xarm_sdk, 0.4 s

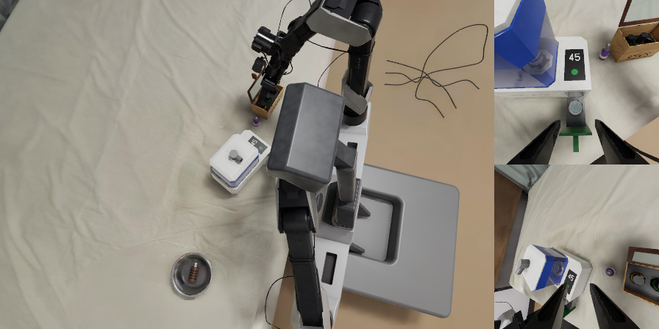R 289 -276 204, 26 55 -79, 1 -82 -57, 28. L 173 -117 106, 30 -16 -94, -44 -90 1, 44. Camera 207 206 1051, 7 -28 -96, -97 -26 0
right.set_servo_cartesian([289.1, -276.0, 204.0, -144.1, -12.8, -8.6])
right.set_gripper_position(249)
left.set_servo_cartesian([173.5, -116.7, 105.9, 179.4, -19.9, -26.1])
left.set_gripper_position(398)

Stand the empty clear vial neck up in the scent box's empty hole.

right.set_servo_cartesian([289.9, -277.7, 203.0, -144.3, -12.8, -8.7])
right.set_gripper_position(254)
left.set_servo_cartesian([183.1, -119.2, 90.5, 180.3, -19.2, -26.1])
left.set_gripper_position(401)
